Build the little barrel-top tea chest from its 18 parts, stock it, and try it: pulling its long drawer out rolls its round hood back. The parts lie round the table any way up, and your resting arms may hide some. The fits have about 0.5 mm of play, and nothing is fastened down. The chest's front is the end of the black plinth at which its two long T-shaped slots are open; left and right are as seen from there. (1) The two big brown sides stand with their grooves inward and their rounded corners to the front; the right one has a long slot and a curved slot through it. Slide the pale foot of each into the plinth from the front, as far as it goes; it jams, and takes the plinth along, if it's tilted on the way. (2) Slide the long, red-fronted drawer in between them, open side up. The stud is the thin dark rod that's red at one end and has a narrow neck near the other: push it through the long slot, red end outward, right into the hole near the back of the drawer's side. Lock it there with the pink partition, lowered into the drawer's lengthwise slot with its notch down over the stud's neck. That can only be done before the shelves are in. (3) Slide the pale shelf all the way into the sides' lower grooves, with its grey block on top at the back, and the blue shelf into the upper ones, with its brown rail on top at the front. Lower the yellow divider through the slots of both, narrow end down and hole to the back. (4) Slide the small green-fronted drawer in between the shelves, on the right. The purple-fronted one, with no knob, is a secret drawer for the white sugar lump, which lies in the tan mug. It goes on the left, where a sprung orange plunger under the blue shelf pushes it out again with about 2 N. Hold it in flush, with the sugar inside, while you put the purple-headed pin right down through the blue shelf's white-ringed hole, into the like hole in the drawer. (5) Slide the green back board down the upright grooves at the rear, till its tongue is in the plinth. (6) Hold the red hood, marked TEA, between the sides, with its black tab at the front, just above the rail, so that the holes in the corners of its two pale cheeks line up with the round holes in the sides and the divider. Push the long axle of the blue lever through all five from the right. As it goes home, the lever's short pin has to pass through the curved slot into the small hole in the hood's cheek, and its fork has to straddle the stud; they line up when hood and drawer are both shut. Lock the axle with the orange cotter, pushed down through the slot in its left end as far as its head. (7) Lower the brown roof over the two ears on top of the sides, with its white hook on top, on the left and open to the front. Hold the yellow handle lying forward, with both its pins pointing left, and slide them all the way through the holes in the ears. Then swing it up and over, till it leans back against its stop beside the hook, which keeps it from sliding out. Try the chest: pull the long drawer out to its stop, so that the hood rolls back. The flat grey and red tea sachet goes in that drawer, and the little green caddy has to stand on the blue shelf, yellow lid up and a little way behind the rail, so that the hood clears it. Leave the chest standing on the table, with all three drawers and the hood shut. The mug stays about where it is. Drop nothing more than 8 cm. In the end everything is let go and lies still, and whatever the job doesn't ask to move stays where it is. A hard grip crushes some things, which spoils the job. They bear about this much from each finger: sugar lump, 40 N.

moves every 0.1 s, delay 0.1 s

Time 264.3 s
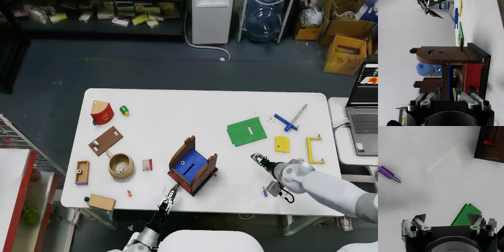C562 R569817374478583551422454543083e620687285 L483811344545500589500600500027e382758246

R524503520501495489500
R528507520500493487500
R524504520501494490500e493502509
R524504520501494490500e494504508
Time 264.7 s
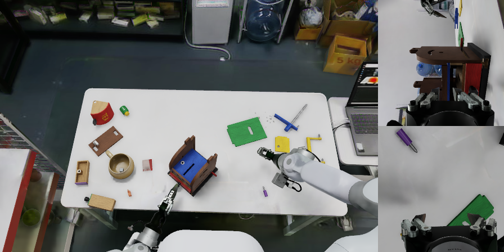C562 R577819381486585550414465536083e616685290 L483811344545500589500600500027e382758246

R527507521501493488500
R522505519501495490500
R523506516500495490500
R525507516500494489500
